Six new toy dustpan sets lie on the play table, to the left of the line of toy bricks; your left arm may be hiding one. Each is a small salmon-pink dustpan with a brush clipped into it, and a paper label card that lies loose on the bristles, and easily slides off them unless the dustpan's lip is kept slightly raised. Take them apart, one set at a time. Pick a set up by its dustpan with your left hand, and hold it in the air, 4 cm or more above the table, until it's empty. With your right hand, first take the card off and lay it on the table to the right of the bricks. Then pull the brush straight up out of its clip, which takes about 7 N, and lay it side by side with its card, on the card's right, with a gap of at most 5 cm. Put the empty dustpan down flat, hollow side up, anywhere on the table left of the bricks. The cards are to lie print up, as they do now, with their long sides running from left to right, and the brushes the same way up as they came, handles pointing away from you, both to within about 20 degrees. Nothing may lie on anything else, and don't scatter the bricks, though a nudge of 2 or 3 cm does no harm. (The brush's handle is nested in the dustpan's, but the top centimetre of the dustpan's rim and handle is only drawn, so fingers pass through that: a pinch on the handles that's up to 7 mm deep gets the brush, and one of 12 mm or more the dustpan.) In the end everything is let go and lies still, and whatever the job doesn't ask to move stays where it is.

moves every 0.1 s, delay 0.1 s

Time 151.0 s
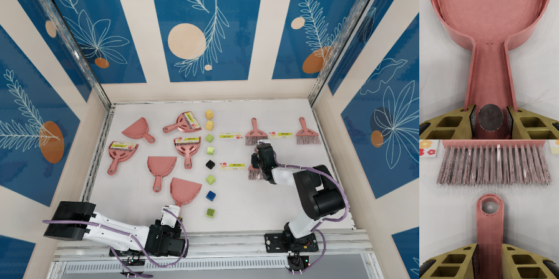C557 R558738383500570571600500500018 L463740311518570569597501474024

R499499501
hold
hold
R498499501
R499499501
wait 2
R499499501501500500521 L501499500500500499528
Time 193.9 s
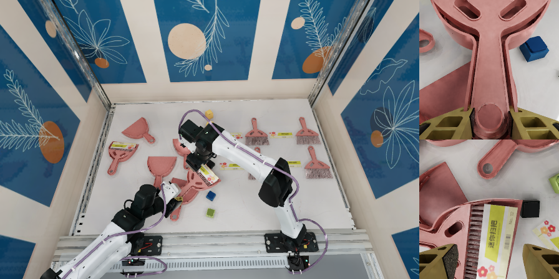C557 R489704357483597514567501574052 L468726328562559551564498424024

R505503500499503498500 L493494508504488498490
R505503500499503498500 L496489511506491497490
R504503500500502498500 L499485512508493495490
R504503500 L501483511509495494490
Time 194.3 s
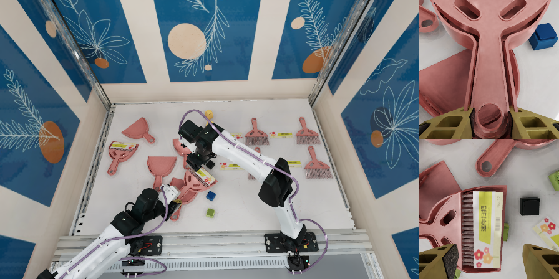C557 R490704357484598514568501573052 L466729327557563553570497428024

R503502500 L503482511509496494490
R503502500 L504483510508497495490
R502502499 L504484509507498495490
R501502499 L504486508506499495490
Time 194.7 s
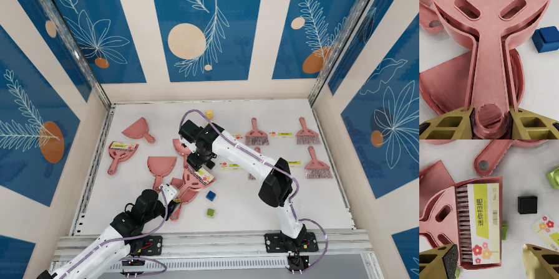C557 R490704357485598515569500572052 L465728328555561556572498431024

R501502499 L504488506505500496490
R501502499 L503493504503500498490
R501502499 L502496502
R501502499 L500498501
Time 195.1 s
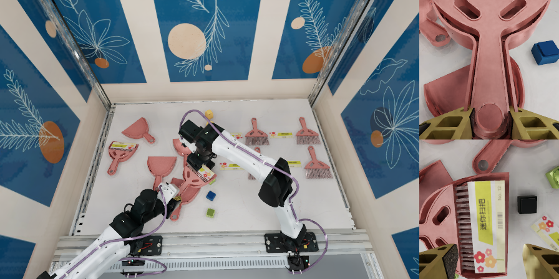C557 R490704357485598515569500572052 L466725330557557559572499431024

hold
hold
hold
hold
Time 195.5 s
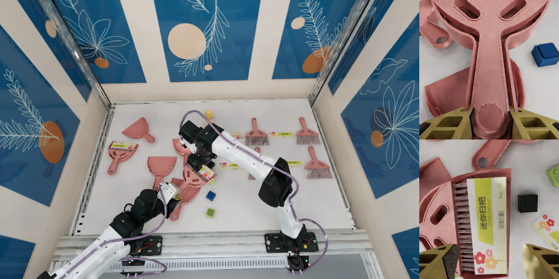C557 R491705357486598514569499572052 L466725330557556559573499431024

R499506501499499502500
R499514501497499504500
R499523502496498506500
R493523505497497510500
R489513509500497512500
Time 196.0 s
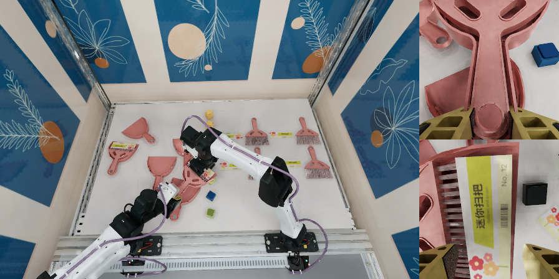C557 R493714355491599508569501572052 L466725330557557559573499431024

R487502510503497513500
R489493512505498511500 L503494503503500498490
R491488511505498509500 L505491505504501497490
R492486511505498508500 L505490505504501496490
